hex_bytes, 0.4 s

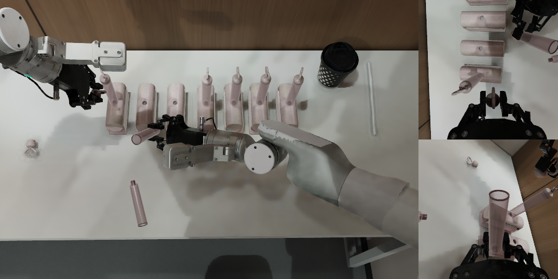R -105 772 374, -88 34 33, 4 -65 76, 20. L -216 676 415, 32 92 21, 6 20 -98, 21. Camera 872, 1 91 42, 100 -2 0

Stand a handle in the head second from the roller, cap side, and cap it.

78D9238846A275CB55FFF8DB7A07C480491866FFFF
